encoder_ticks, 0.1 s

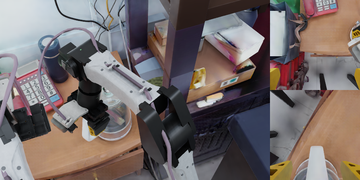R joints 23 116 107 -85 -20 -99, 318 52 153, -19 29 -94, 85 53 -1, 59. L joints 13 77 98 -84 6 11, 272 196 315, 46 1 -89, 1 -100 0, 94. Camera -98 55 916, 52 -19 -83, -34 -94 0
2315,3368,3263,1083,1823,923,59,2200,2923,3166,1087,2118,2179,94

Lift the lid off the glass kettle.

2318,3289,3243,1116,1858,960,60,2200,2923,3166,1087,2118,2179,94
